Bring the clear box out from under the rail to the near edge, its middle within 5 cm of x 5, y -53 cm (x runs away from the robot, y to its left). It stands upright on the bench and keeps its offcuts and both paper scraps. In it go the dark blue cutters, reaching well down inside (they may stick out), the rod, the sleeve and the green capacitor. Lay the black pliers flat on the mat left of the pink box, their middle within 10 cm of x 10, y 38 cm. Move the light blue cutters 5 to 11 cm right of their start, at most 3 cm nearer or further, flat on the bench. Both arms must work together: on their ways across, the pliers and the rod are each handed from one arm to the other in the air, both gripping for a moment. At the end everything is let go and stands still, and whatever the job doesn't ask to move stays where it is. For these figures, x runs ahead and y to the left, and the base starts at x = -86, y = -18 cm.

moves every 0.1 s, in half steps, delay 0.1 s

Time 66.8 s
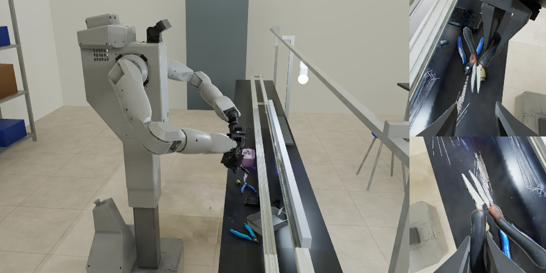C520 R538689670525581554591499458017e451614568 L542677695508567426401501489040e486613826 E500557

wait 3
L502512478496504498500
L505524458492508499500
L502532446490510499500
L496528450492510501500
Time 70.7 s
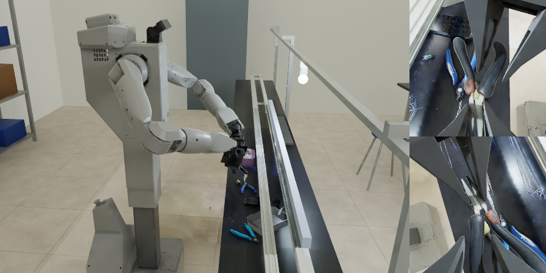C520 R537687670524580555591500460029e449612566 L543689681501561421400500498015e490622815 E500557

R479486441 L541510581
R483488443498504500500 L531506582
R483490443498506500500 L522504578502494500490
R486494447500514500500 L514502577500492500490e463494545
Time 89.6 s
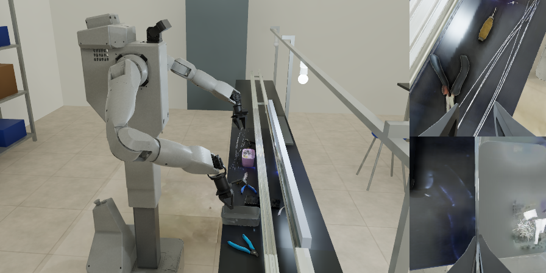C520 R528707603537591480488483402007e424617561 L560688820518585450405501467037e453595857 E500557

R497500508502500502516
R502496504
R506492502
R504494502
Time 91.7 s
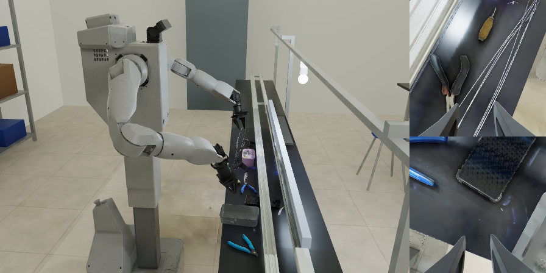C520 R532698624540591509535493407027e429612559 L560688820518585450405501467037e453595857 E500557

R536496543506462494500
R534496547506462494500
R530502552506464496500
R529504556506462496500
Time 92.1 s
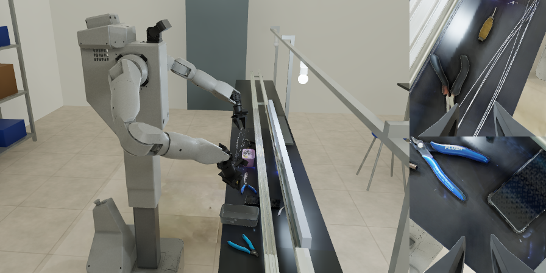C520 R537699636536590525562497422027e436612561 L560688820518585450405501467037e453595857 E500557

R533502558508462495505
R537500557508462495505
R536498553506466494500
R530498548506470494500
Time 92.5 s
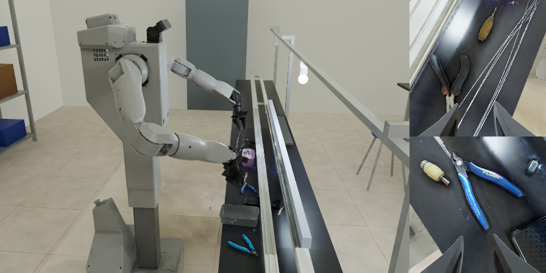C520 R541700646530588537579499439032e443614564 L560688820518585450405501467037e453595857 E500557

R521500540504476496500
R516502519502488498500
R513502515502488498500
R509502517502486498500
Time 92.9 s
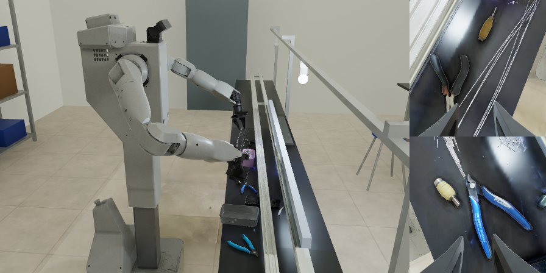C520 R544700653525586544587499451032e450615568 L560688820518585450405501467037e453595857 E500557

R513502513502488498500
R511500517502488498500
R509500513502490498500
R509502511502490498500
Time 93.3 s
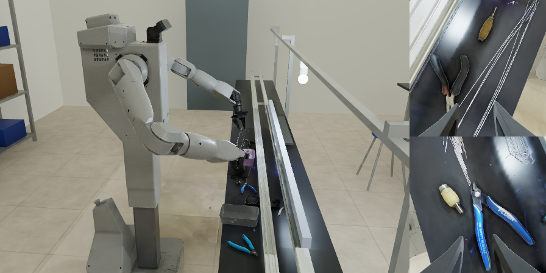C520 R545701656522585547591499459032e453615569 L560688820518585450405501467037e453595857 E500557

R509502511502490500500
R509502511500490500500
R507498508
R506498502
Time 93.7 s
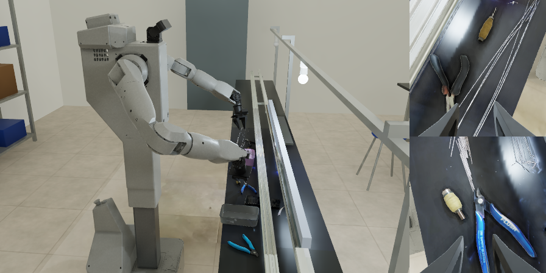C520 R546701659519585549594500465032e455615571 L560688820518585450405501467037e453595857 E500557

hold
R500502496
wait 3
R502516496
R502530496
R502534498
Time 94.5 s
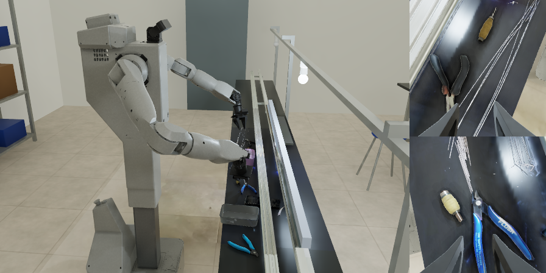C520 R548703658520585549594499465032e456616572 L560688820518585450405501467037e453595857 E500557

R498530504
R496524506
R498518502
R500516502
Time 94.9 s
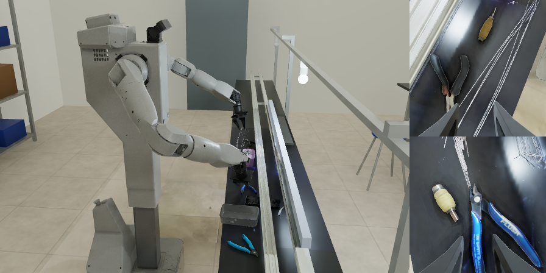C520 R547707658519585549594499465032e457617573 L560688820518585450405501467037e453595857 E500557

R500512500
R498512502
R498514502
R500512502
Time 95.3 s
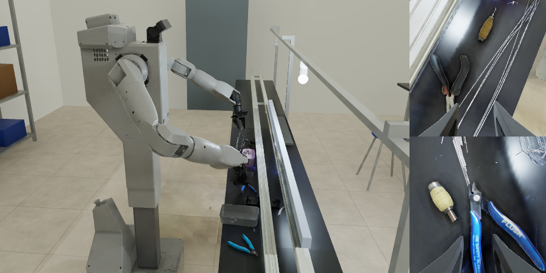C520 R548709658519585549594499465032e457618574 L560688820518585450405501467037e453595857 E500557

R498508502
R498502504
R498500502502500498468
R500500502502500498468
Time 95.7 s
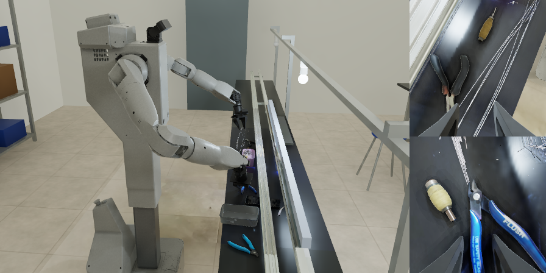C520 R548711658519585549594499465025e457619574 L560688820518585450405501467037e453595857 E500557

R498502500500500500482
R498500500500500500489
R500500500500500500489
R500500500500500500489
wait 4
R500476500
R500454500
R499438488
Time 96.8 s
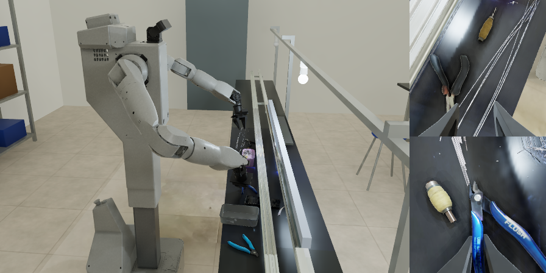C520 R547710659519585550594499466012e456618574 L560688820518585450405501467037e453595857 E500557

R502428480500502498490
R509442461500520498490
R505462456500534498490
R492486448500540500490
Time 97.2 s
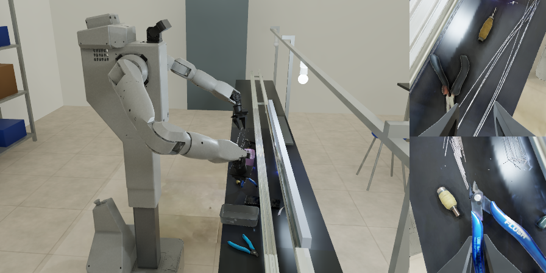C520 R550697654527584547589497454012e452614569 L560688820518585450405501467037e453595857 E500557

R476502446500538504490
R473508442500538506490
R479504441500538504490e442504480
R487498441500540500490e446504482
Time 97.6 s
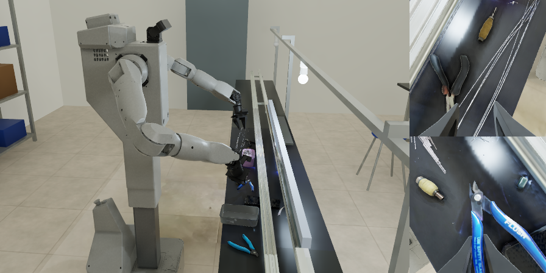C520 R545699645535585540576499435012e443614565 L560688820518585450405501467037e453595857 E500557

R485498443502542500490
R475506444502538504490
R475508442500538504490
R483502443500538502490
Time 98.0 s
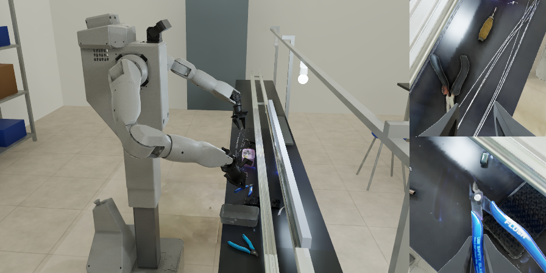C520 R544698633546584528553499416012e435614562 L560688820518585450405501467037e453595857 E500557

R486496445500538500490
R486496445500538500490
R488496445502538500490
R488498445502538500490
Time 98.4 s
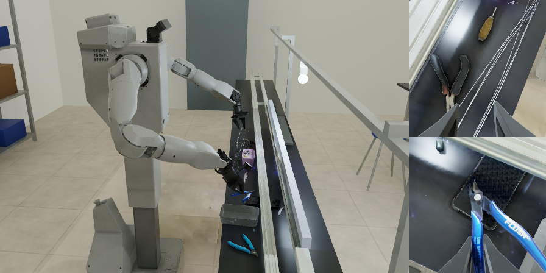C520 R542698622551585514528499404012e428613560 L560688820518585450405501467037e453595857 E500557

R488498445500540500490
R488496447500538500490
R490496447502538500490
R489496443502538500490
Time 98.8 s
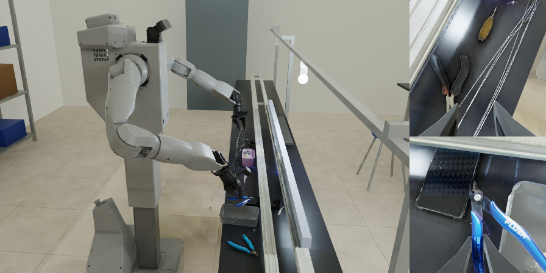C520 R539699611553585499500499400012e424613559 L560688820518585450405501467037e453595857 E500557

R489496443500538500490
R495496462500524498490e486502499
R498502470500524498490e490510505
R496510470502528500490
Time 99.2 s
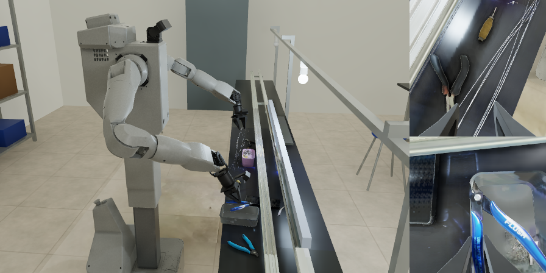C520 R538698600552584486476499403012e422613558 L560688820518585450405501467037e453595857 E500557

R494512476502522502490
R501514492502510500490
R505512492
R507512491
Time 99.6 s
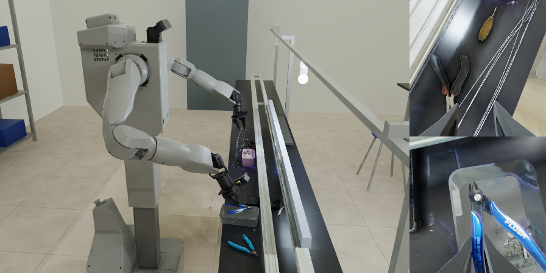C520 R536701598549585481466499406012e421614559 L560688820518585450405501467037e453595857 E500557

R505510492
R504508496
R506508500
R506510502
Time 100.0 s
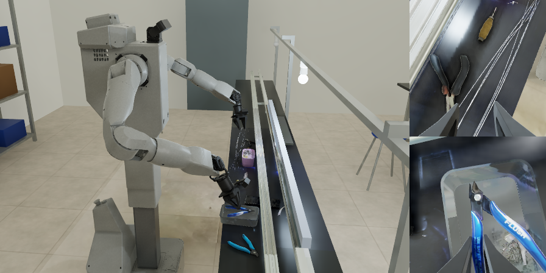C520 R537703596550585481466499406012e421615559 L560688820518585450405501467037e453595857 E500557

R506508502
R504504502502502498514
R504500500500502498511
R504498500500500500509
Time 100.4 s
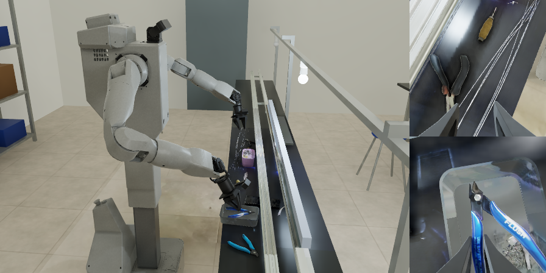C520 R537704596550584481465500406022e422616560 L560688820518585450405501467037e453595857 E500557

R504498500
R504496500
R504496500
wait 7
R498474500
R496448500
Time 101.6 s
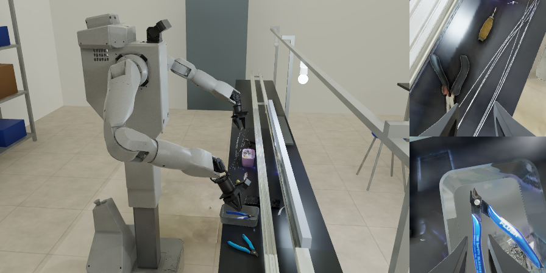C520 R537704596550585481465500406022e422615560 L560688820518585450405501467037e453595857 E500557

R497442508500500498500
R507440513498498494500
R515468533497492488500
R520490553499486484500
